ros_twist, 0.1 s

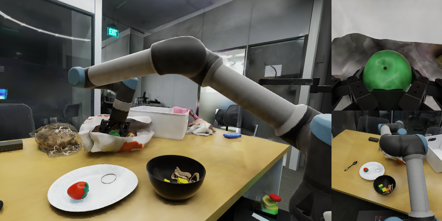R 734 71 50, 26 12 -96, -2 -99 -13, 73. Camera 89 485 281, 62 -77 -11, -77 -63 6

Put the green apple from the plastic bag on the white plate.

twist: {linear: {x: -0.065, y: -0.019, z: 0.218}, angular: {x: 0.00, y: 0.00, z: 0.00}}
gripper: {position: 0.033}
